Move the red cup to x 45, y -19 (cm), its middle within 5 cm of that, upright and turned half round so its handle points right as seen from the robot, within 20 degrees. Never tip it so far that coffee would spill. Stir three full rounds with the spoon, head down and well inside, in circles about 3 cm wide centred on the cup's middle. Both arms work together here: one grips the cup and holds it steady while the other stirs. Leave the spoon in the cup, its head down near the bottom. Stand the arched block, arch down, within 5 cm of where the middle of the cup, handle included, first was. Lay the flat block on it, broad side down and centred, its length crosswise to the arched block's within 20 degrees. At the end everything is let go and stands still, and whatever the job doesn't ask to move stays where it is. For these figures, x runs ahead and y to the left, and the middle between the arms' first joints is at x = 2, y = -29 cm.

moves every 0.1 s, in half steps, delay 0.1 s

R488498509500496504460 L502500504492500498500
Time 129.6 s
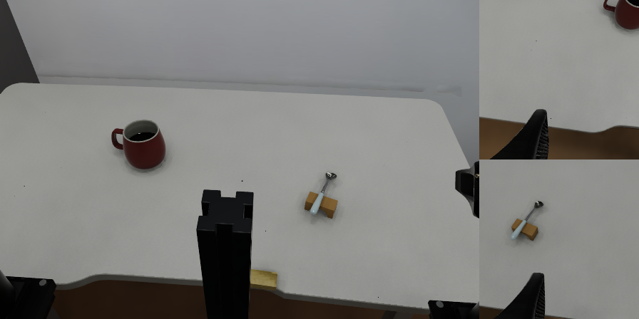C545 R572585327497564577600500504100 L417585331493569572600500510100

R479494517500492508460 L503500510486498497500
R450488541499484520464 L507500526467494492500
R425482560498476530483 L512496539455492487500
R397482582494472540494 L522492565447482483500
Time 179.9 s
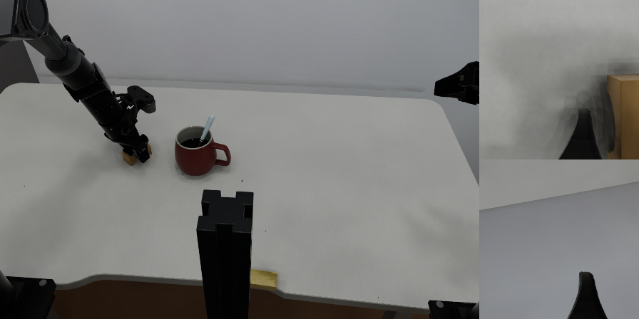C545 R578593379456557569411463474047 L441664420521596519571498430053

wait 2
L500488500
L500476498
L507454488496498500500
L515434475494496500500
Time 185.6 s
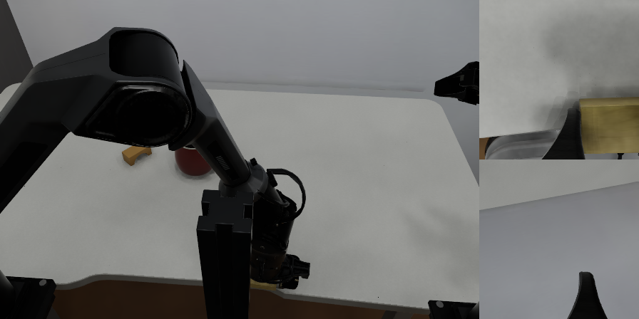C545 R578593379456557569411463474047 L508665341501598521599502484061

L500500500500502500460
L500500500500500500460
L498500500500500500460
L498488500
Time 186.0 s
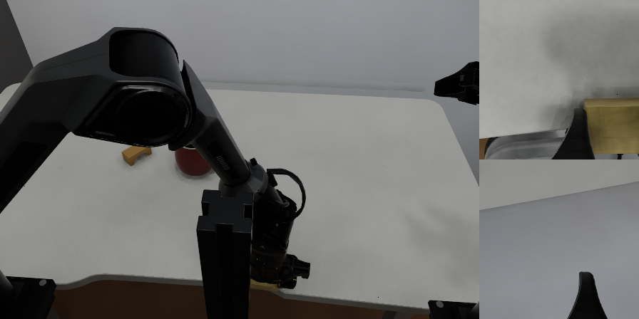C545 R578593379456557569411463474047 L508665341501598521599502484057

L498474500
L498452500
L496436500
L492438498
L490448497
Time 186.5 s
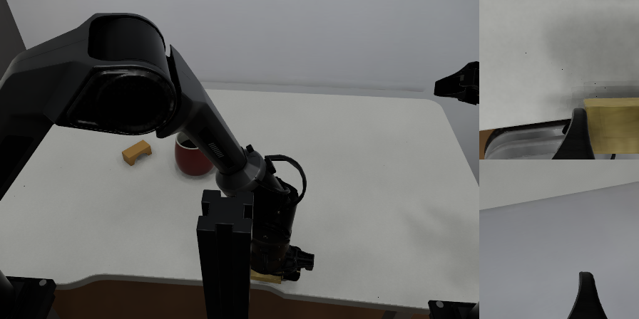C545 R578593379456557569411463474047 L510659341503598522599501484057

L490468497
L490482497
L490492497
L490494497
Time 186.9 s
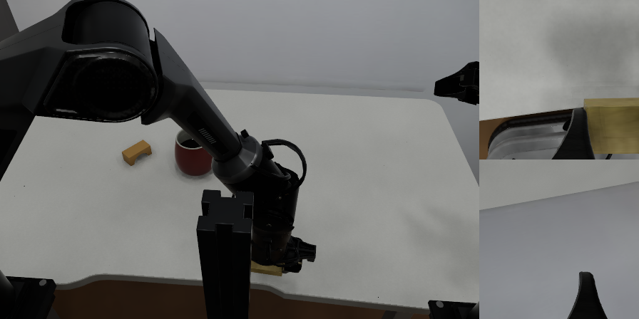C545 R578593379456557569411463474047 L510654342502598522599501484057

L492494498
L492494498
L494494498
L496496498
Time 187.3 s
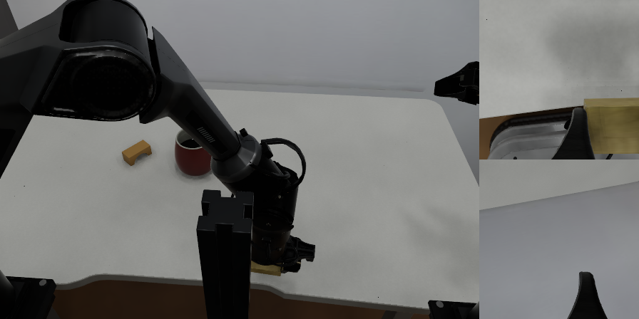C545 R578593379456557569411463474047 L509654341502598522599502484057

hold
hold
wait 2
L491498511500502502490
L481498519498506504490
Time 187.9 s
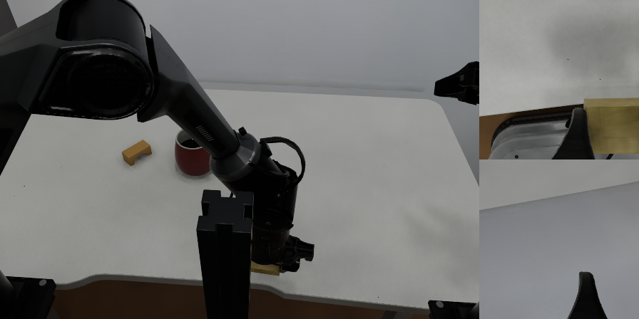C545 R578593379456557569411463474047 L508653341501598522599502484057

L454494545494510508490
L434490566491514513490
L413486589487518513490
L402484602485522513490
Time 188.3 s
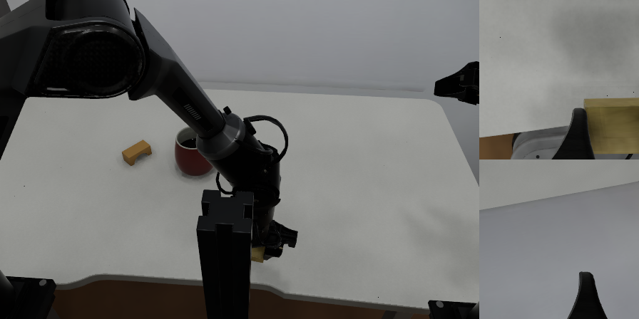C545 R578593379456557569411463474047 L500652349497598518598507479057

L392484606484524509490
L390486608484524505490
L392488608486524499490
L392488608488524495490
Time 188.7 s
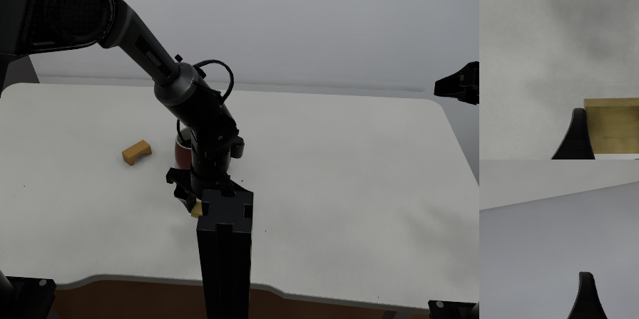C545 R578593379456557569411463474047 L483649367494599509594508468057

L394490610492524492490
L396490612495524488490
L401490620503526486490
L401494622507530486490
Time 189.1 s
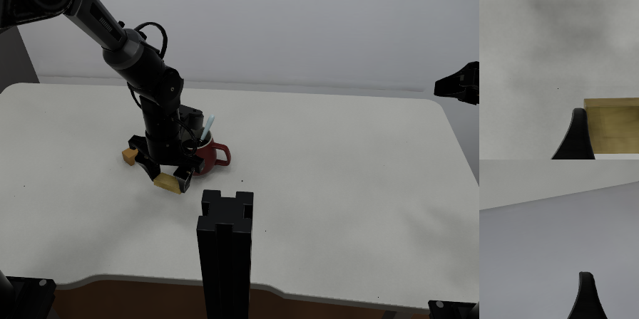C545 R578593379456557569411463474047 L464647384499600502590502457057

L399500620511534485490
L397504618513536487490
L406506608515534489490
L416506599518532491490
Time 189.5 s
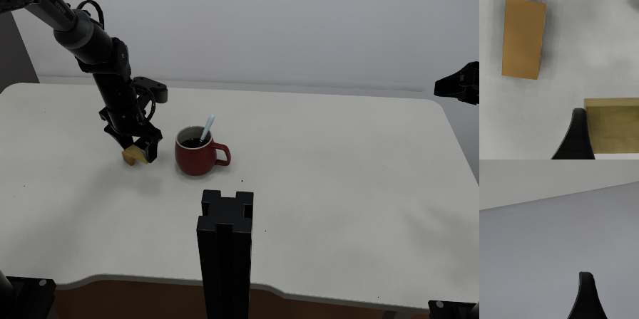C545 R578593379456557569411463474047 L444647406510599508581496441057

L438506574516526495490
L461508554512520495490
L482508531506512498490
L495508516502506498490
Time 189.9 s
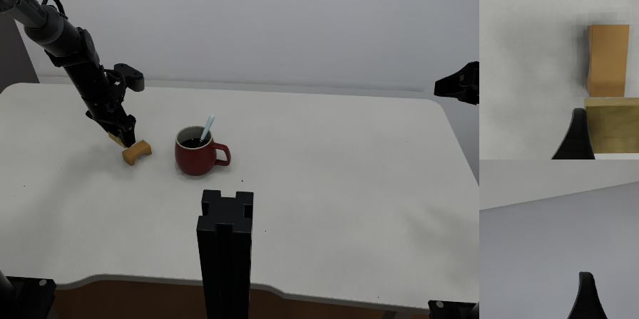C545 R578593379456557569411463474047 L436647414514598513574498432057

L500506508
L502506508
L502506508
L502506508
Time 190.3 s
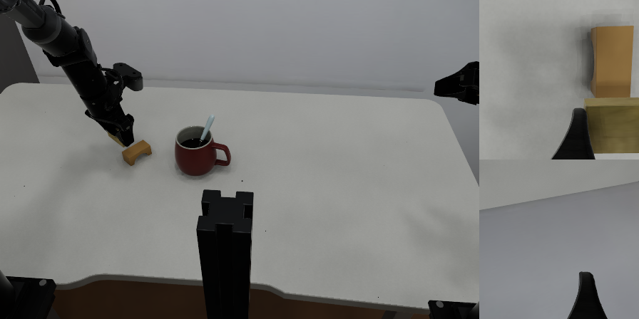C545 R578593379456557569411463474047 L435647415515598513572498431057

L500506506
L500504504
hold
hold
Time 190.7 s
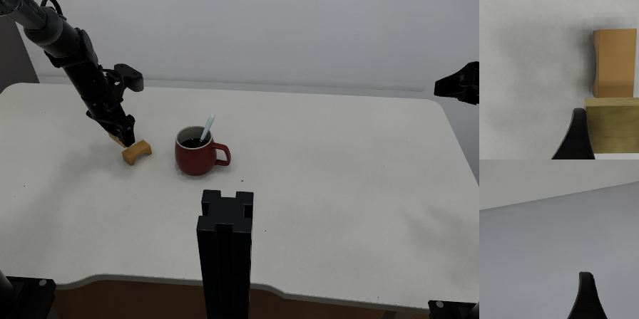C545 R578593379456557569411463474047 L436648416515598513572497431057

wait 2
L504504504
L508508508
L517520515
L523528519
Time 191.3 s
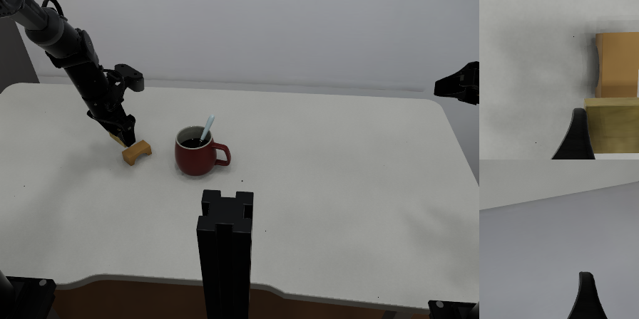C545 R578593379456557569411463474047 L436649417515598513572498431057

L527536518500502500490
L527538518
L519532513
L513526511
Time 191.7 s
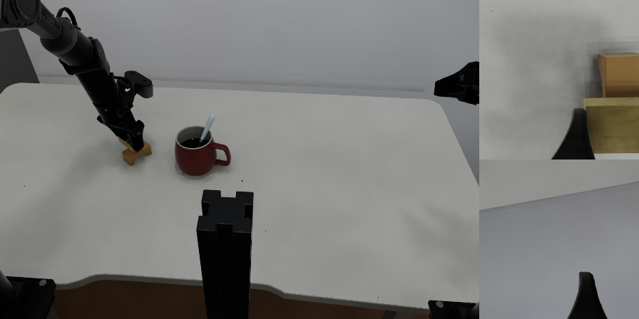C545 R578593379456557569411463474047 L439655419516598511571497430057

L506516508
L506510508
L506504506
L506502506
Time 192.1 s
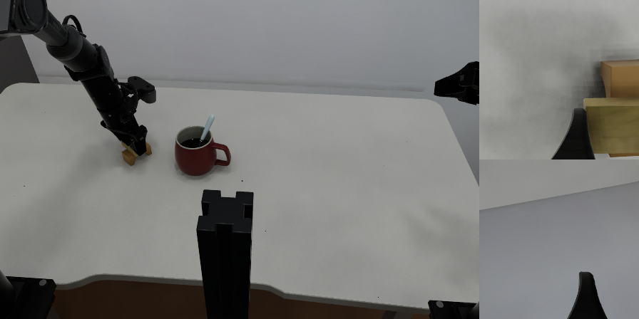C545 R578593379456557569411463474047 L440658419516598511571497430057

L506500506
L504500506
L504498504
L504498504
L504500502
hold
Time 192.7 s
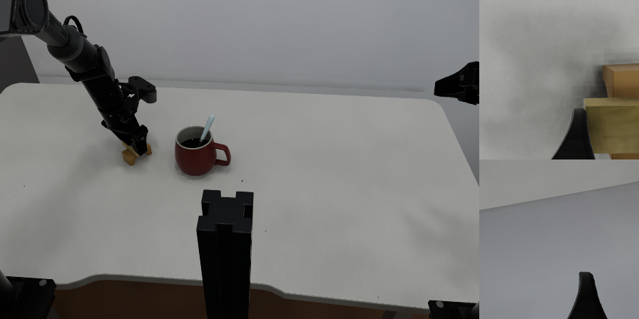C545 R578593379456557569411463474047 L440658420516598512571497430057

hold
hold
hold
L500500498500500500526
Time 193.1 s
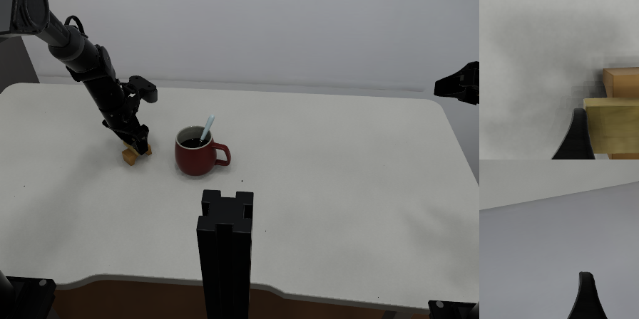C545 R578593379456557569411463474047 L440658420516598513571498430057

L500500498500500500526
L500500498500500502522
L500500498498500502505
hold
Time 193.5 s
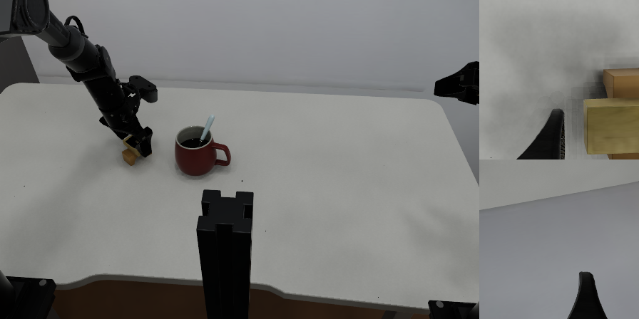C545 R578593379456557569411463474047 L441658421516598513572498431082

hold
hold
L498492498
L500484500
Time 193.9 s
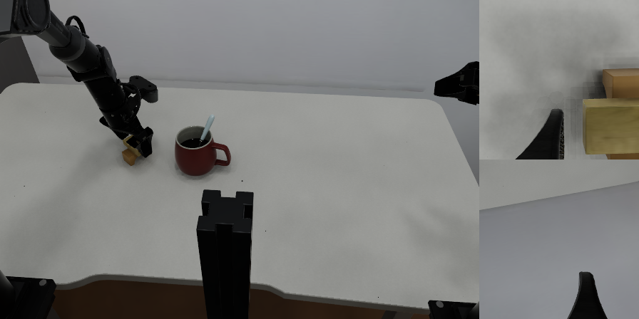C545 R578593379456557569411463474047 L440658420515598513572498431082

L498460498
L494436496
L483408487
L473396476
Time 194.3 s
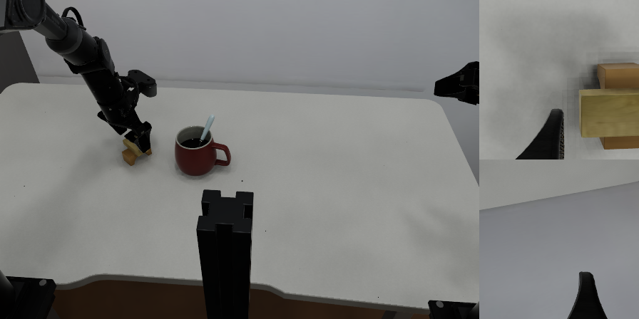C545 R578593379456557569411463474047 L440652420515598513572498430082

L464400464
L458408460
L464432466
L472450474
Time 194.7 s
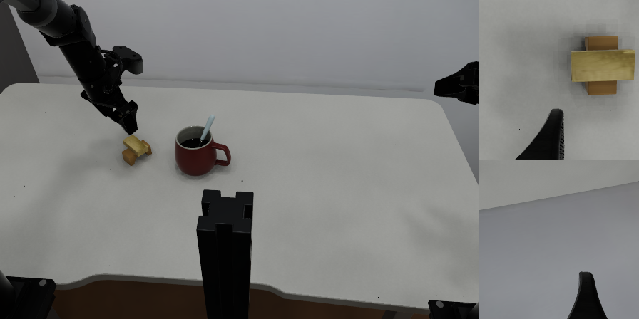C545 R578593379456557569411463474047 L436637415515598513572498431082

L483472485
L490486493
L492494496
L494494496
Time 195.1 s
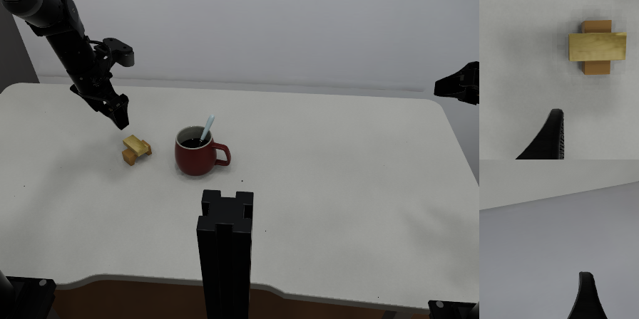C545 R578593379456557569411463474047 L434632413515598512572498431082

L494496498
L494496498
L494496498
L496496500
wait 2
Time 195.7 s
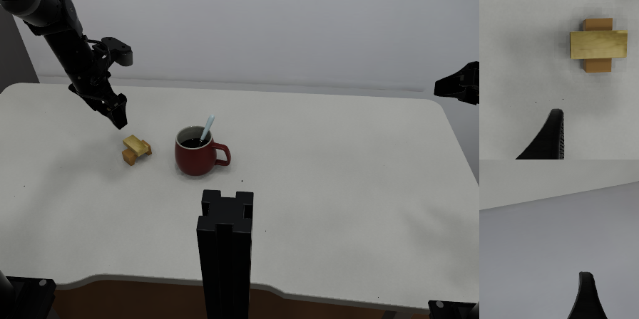C545 R578593379456557569411463474047 L433632413515598513572498430082

hold
hold
hold
hold
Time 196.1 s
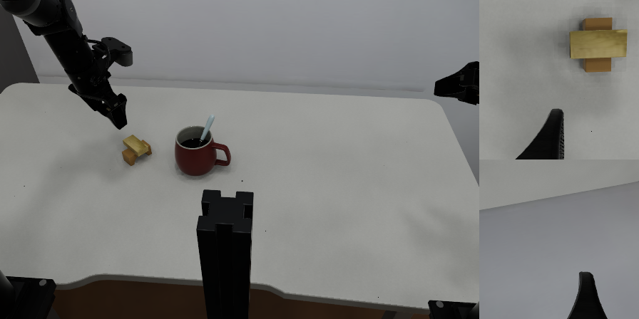C545 R578593379456557569411463474047 L433632413515598513572498430082

hold
hold
hold
hold
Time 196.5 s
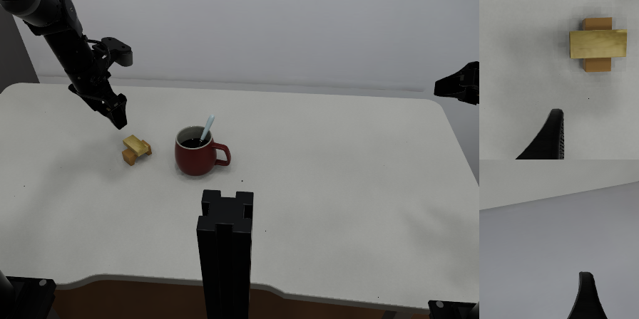C545 R578593379456557569411463474047 L433632413515598513572498430082

hold
hold
hold
hold
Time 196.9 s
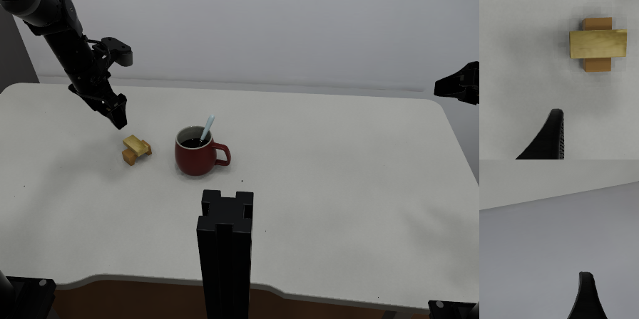C545 R578593379456557569411463474047 L433632413515598513572498430082

done
